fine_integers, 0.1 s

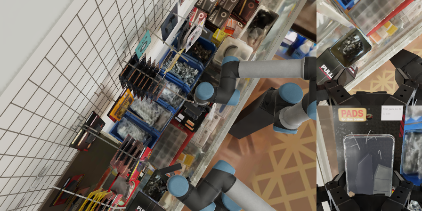R 374 -13 171, -2 -1 -100, 99 -11 -2, 78. L 282 402 321, 0 0 -100, -66 -75 0, 85. Camera 353 417 1774, 12 -19 -97, -85 -53 0
37448,-1284,17053,-23395,-20956,354,7783,28194,40168,32085,-29387,11036,-6,8499

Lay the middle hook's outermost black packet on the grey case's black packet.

37758,-1447,11329,-23374,-20974,389,5965,28191,40172,32088,-29385,11034,-2,8499
